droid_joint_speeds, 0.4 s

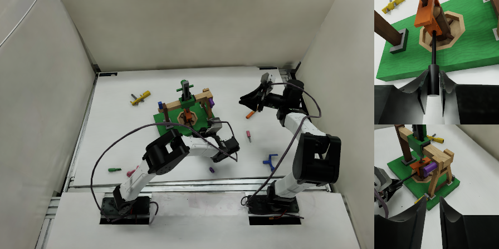R joints -9 88 53 20 -75 -15, 378 -195 236, 39 92 -7, 92 -39 0, 18. L joints -65 133 89 -43 -78 -63, 320 2 65, 89 41 -20, 31 -87 -39, 16. Camera -191 23 964, 53 2 -85, -1 -100 -3

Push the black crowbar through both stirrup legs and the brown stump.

[0.00, 0.00, 0.00, 0.00, 0.00, 0.00, 0.80, 0.03, -0.01, -0.04, 0.21, 0.00, 0.18, 1.00]
